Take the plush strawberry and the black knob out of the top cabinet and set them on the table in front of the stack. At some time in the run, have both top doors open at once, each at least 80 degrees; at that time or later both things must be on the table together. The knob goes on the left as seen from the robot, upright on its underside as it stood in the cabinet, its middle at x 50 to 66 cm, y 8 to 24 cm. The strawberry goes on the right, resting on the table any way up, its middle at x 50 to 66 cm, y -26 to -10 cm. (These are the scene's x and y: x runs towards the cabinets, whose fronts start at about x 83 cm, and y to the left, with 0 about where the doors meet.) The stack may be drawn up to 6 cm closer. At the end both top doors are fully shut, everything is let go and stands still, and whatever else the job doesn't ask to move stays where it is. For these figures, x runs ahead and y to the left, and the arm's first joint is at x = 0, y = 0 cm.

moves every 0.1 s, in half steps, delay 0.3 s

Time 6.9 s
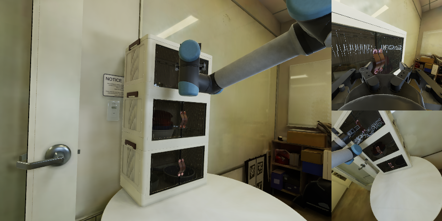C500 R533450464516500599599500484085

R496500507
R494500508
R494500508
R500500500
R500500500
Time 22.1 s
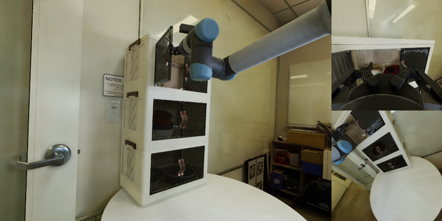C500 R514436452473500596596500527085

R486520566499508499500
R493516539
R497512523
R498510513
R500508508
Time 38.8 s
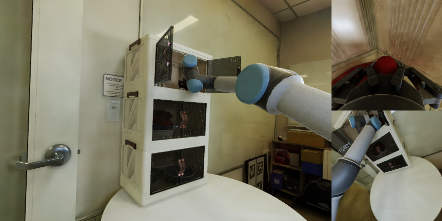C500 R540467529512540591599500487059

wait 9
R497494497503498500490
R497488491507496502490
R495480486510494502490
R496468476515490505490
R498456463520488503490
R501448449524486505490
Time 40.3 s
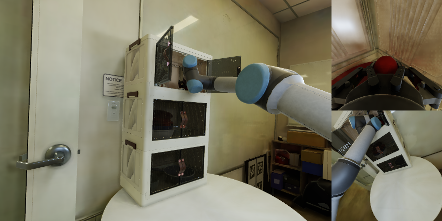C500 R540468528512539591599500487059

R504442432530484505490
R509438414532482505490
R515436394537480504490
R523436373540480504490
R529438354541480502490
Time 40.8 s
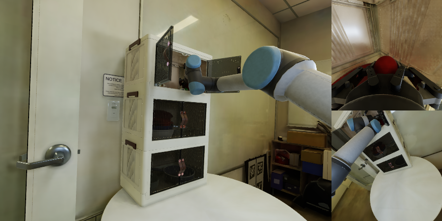C500 R539463523505530595600503494059

R536442335541480502490
R544446320542480501490
R548450307542482501490
R553456300541484500490
R554462299540486498490
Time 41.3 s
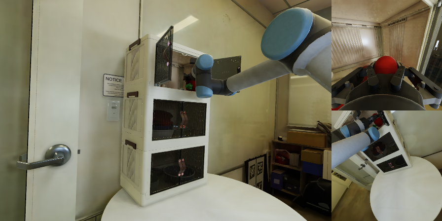C500 R542456505495511599600505505059

R554466305537486498490
R551472316534488498490
R545476336530490499490
R539480364524492499490
R529484397518496499490
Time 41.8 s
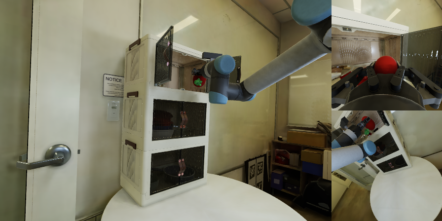C500 R549451477486491599599503514059

R520488431511498500490
R512490458507498499490
R506492478
R503492486
R503492492
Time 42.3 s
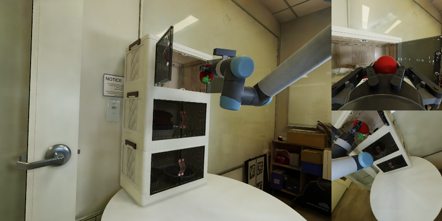C500 R555449459482481597598500518059

R502492493
R502492496
R502494496
R501496499
hold
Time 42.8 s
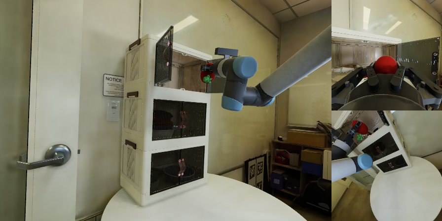C500 R555449457482480596598500519059

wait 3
R500524511497500500490
R503586538492498494490
R514682572482496487490
R532796603472494480490
R529766588475494482490
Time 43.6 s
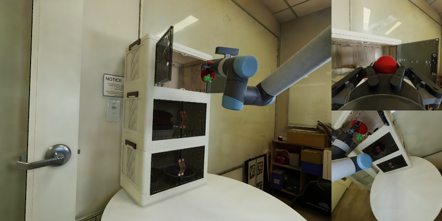C500 R555448457482479596598500519059

R525706564479496487490
R544768563473494484490
R534710545478494488490
R561818547466490485490
R552758531472492488490
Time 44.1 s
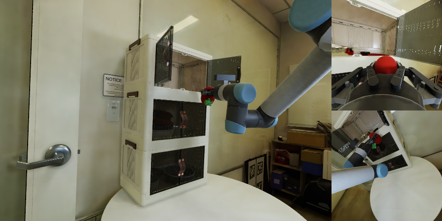C500 R559480468478491597598494521059

R541700519478494491490
R562774504471492489490
R551716498476494492490
R578812475465490492490
R563750473472492494490
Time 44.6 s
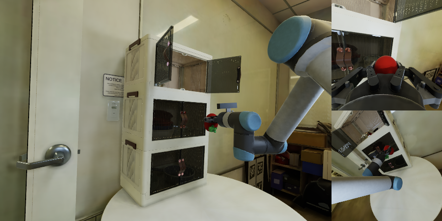C500 R566516474474505597596491526059

R581810442462490495490
R562738446470492495490
R571772418465490498490
R554704432472494499490
R557720409470492501490
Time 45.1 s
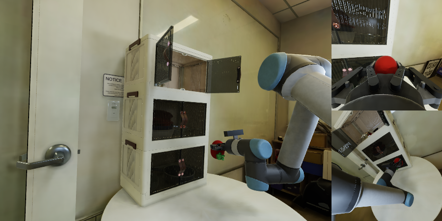C500 R576555472471521593595492531059

R553706402470492504490
R543674409476494504490
R530626430482496504490
R517580454489498503490
R508546473493498501490
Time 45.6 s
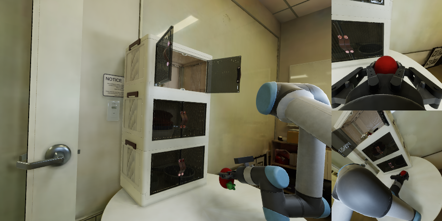C500 R585588461467535588593496536059

R503526486
R502516493
R500510494
R502508496
R500504497
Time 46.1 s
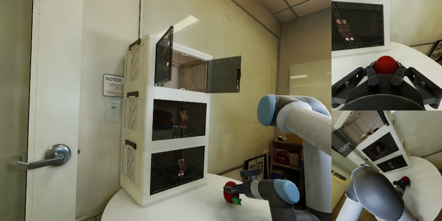C500 R587600454465539585593500538059

hold
hold
hold
R500500500
R499502501
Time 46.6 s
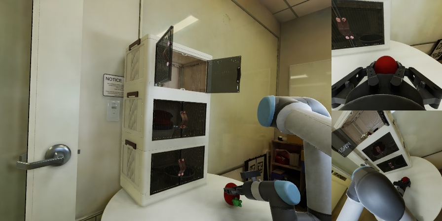C500 R588601453465540585593500538059

hold
R499504501
R499506501
R500506500
R499506501
R499506501
R499504501
R499506501
R499506501
R499506501
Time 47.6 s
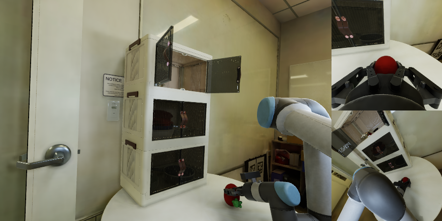C500 R588602453465540585593500538059

R499506501
R499506501
R500500500
hold
hold
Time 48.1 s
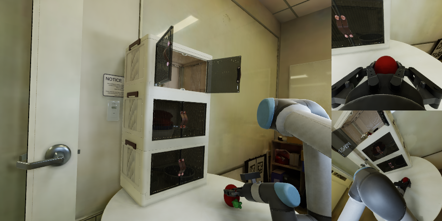C500 R588603453465540585593500538059

hold
R500500500500500500522
R500500500500500500522
R500500500500500500522
R500500500500500500522
R500500500500500500521
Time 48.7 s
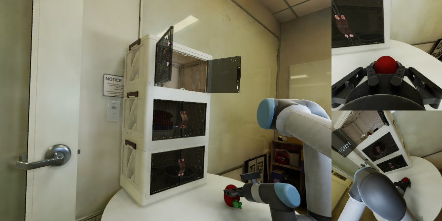C500 R588603453465540585593500538059

R500500500500500500507
hold
hold
hold
hold
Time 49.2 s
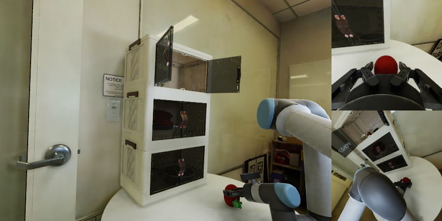C500 R588603453465540585593500538081

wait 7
R497492508
R490470524501498501500
R475436549504496502500
R457392580506494503500
R437340605508490503500
R417288621510488504500
R430320597508490503500
R416278597510488504500
R403236593510488504500
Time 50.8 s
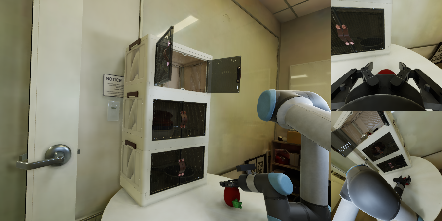C500 R584593461463539585592500540081

R418280570508490503500
R404230564510488504500
R427294539508490503500
R413242531510488504500
R433300517507492504500
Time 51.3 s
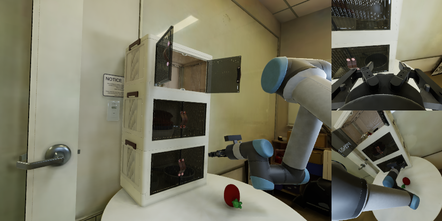C500 R571560476458534584589500545081

R418244504508488506500
R435300498507492504500
R423246480508490506500
R440302480507492504500
R432256460508490506500
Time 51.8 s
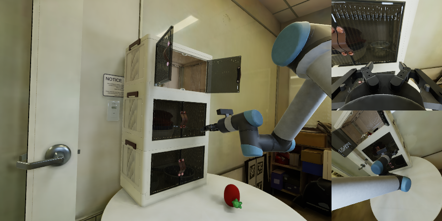C500 R560527481453530583587500550081

R428226439508488506500
R442274445507490504500
R442262428507490504500
R449274421507490504500
R455292418507492504500
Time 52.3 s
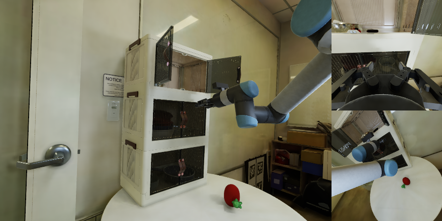C500 R551497478449526582585500553081

R465332431506492503500
R476384449506496503500
R485428467
R491458481
R495476489
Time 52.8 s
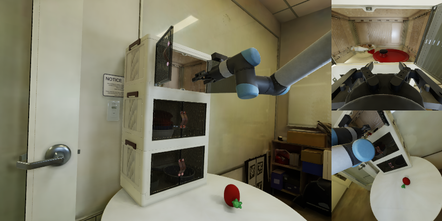C500 R543462467444522580582500558081

R496484493
R497490497
R499494499
hold
hold
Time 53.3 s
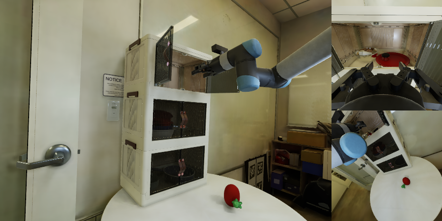C500 R542455464443521580581500558081

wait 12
R494504511496500498500
R479510536493500496500
R457518571487500493500
R432528606480500488500
R411540632476500484500
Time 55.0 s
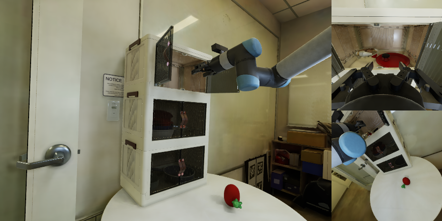C500 R542455464443520580581500558081

R398550642474498481500
R392558636472498480500
R398558616476498481500
R419548586481498485500
R444532554488498490500
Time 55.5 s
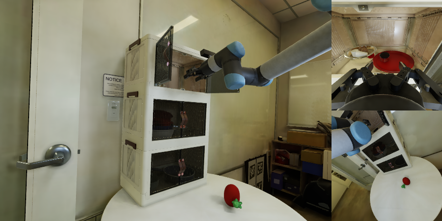C500 R532460480445532577581501558081

R465518530493500493500
R480508514
R489504505
R493500501
R493498498
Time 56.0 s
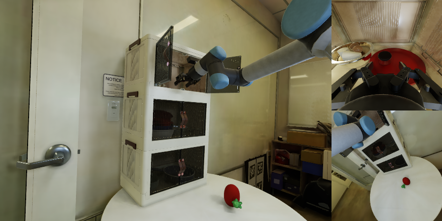C500 R522466493447543573581500559081

R496498498
R496498498
hold
hold
hold
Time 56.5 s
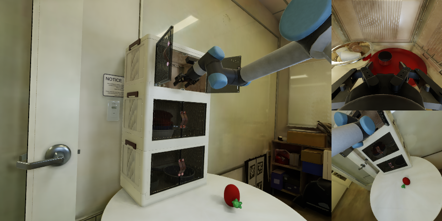C500 R521467493448544573581500558081

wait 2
R496502510
R478510532497498500500
R456522561494496497500
R436534586493496496500
R421546597492494494500
R420552593492494494500
R433546575493496496500
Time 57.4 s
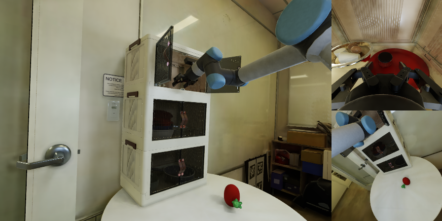C500 R519467495448544573581500559081

R454534550494498497500
R472522529
R486512514
R493508507
R497504503
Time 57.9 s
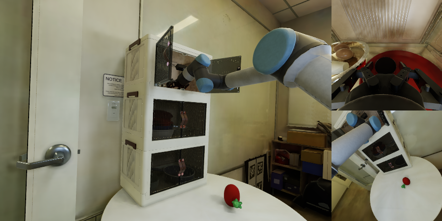C500 R509473508447548570580500561081

hold
hold
hold
hold
R501500499500500500460
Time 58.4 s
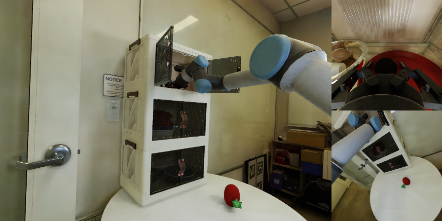C500 R507475510447549569580500561081

R501500499500500500460
R501500499500500500460
hold
R501496499501498499460
R500496500501500499460
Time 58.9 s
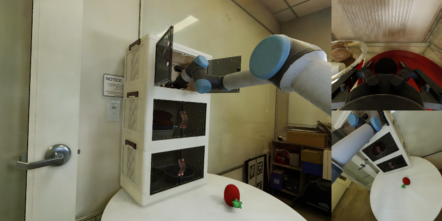C500 R507476510447549569580500561076

R500496500501500499460
R500496500500500500460
R500496500
R500496500
R500496500
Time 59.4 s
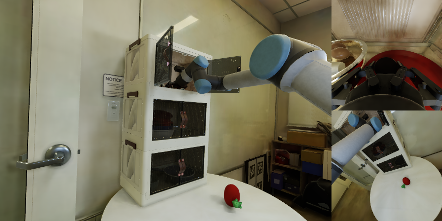C500 R507476510447550569579500561066

R500496500
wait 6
R501496499
R506488492506500503490
R513474482511502506490
R522460468515504510490
R532446450521504513490
R544434430525506518490
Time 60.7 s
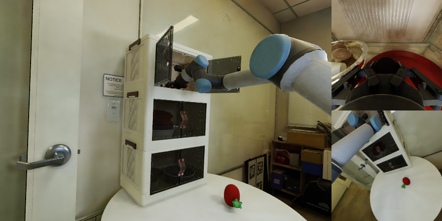C500 R507475510447549569579500561066

R556424408531506521490
R568418386535508525490
R577416363539508526490
R586418341540508528490
R592424321540506528490
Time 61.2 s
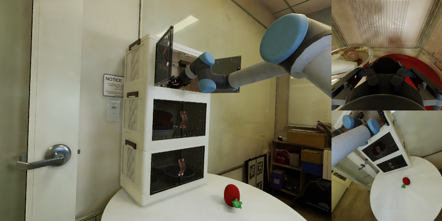C500 R511466502445537575581499559066

R596430306540506528490
R598440299538504528490
R597448297536504526490
R591460305533504523490
R580468324529502522490
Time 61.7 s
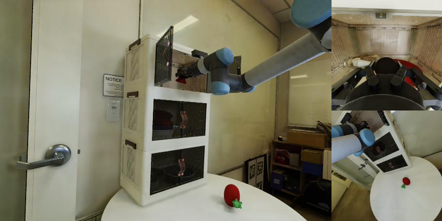C500 R523453478444512582583499556066

R569478352524502516490
R552486389518502513490
R534494429511502509490
R521500458507502504490
R513502479
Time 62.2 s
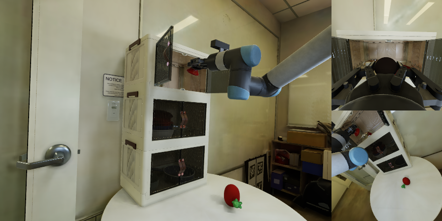C500 R536446450445491583583500555066

R507504490
R504504496
R503504500
R503504500
hold
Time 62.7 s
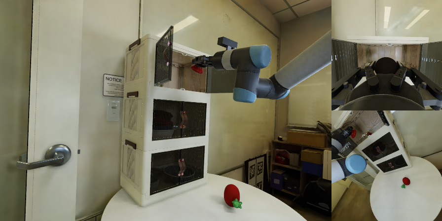C500 R539445443446486583584500555066

hold
hold
hold
hold
R494514506497498500490
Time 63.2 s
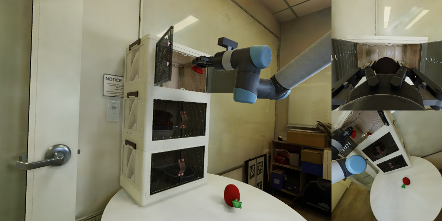C500 R539446443446486583584500554066

R483558514494498497490
R464624529487496493490
R444708540480494488490
R424792539472492482490
R434752530476492484490
R429808515474492481490
R448734506481494485490
R441798487474492481490
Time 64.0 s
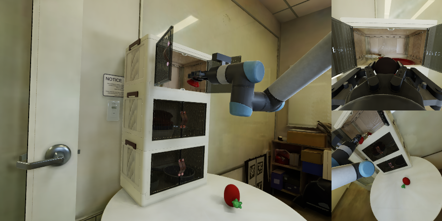C500 R534466448444494583583500556066

R455732485481492485490
R450804462474490481490
R463738464479492484490
R460804435472490480490
R472738444479492484490
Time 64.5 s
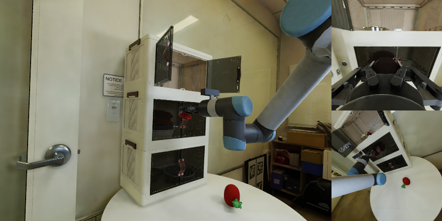C500 R526506449441509581581500559066

R474796412474490478490
R482728426479492484490
R490776394475488480490
R495712414481490485490
R503748384476488481490
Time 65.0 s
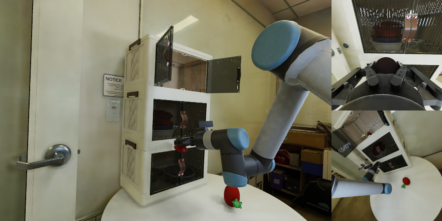C500 R521545441440524576578500562066

R502688407483492485490
R508712384481490483490
R517714373479490481490
R520706370481490483490
R521668389483492485490
